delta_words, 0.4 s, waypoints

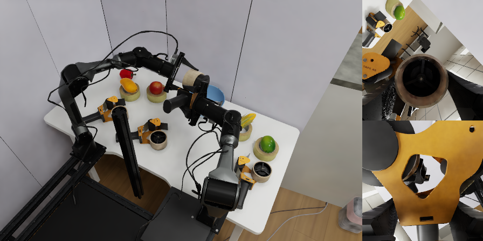R 17 750 726, -69 20 70, -24 84 -48, 74. L 42 749 813, 91 22 -34, 40 -66 64, 84. Camera 1144, 0 77 63, 100 -1 0

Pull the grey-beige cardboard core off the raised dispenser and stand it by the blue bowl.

R right 4 away 3 cw 1 close 33 L left 18 down 4 away 23 tipaway 1 ccw 2 close 17
